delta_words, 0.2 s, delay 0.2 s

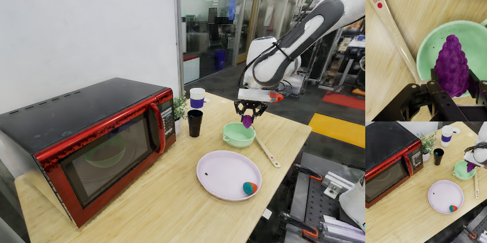R 295 426 693, 3 100 2, -96 2 29, 41. Camera 554, 0 53 85, 100 0 0

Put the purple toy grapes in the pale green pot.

R right 4 away 4 tipnear 1 cw 4 tipleft 2 close 40
